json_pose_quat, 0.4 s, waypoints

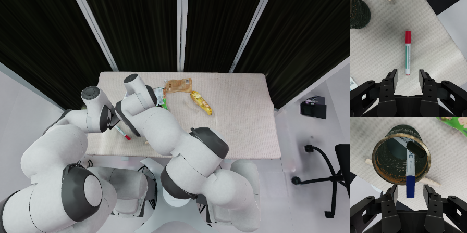R 343 138 129, -25 -31 -92, 77 -64 0, 42. L 310 364 159, 0 1 -100, -80 60 1, 36. Camera -26 21 1139, 38 2 -93, 8 -100 1
{"right": {"position": [0.343, 0.138, 0.129], "rotation": [0.087, 0.886, 0.418, -0.183], "gripper": 0.042}, "left": {"position": [0.310, 0.364, 0.159], "rotation": [0.000, 0.450, -0.893, -0.004], "gripper": 0.036}}

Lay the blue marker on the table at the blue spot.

{"right": {"gripper": 0.002}}
